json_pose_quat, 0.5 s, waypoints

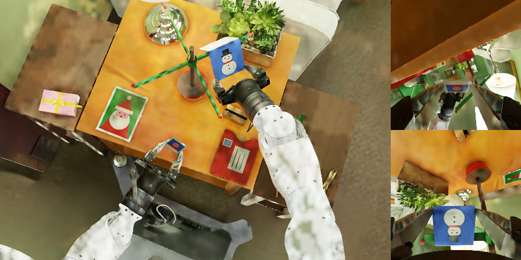R 661 15 188, 55 62 -56, -74 67 1, 95. L 405 96 59, 98 -17 -2, 17 91 39, 53. Camera 224 -60 1336, 20 9 -98, 39 -92 0
{"right": {"position": [0.661, 0.015, 0.188], "rotation": [0.426, -0.356, 0.808, 0.196], "gripper": 0.095}, "left": {"position": [0.405, 0.096, 0.059], "rotation": [0.696, 0.202, 0.685, 0.079], "gripper": 0.053}}

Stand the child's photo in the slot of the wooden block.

{"right": {"position": [0.661, 0.015, 0.189], "rotation": [0.427, -0.356, 0.808, 0.197], "gripper": 0.109}, "left": {"position": [0.405, 0.096, 0.060], "gripper": 0.012}}
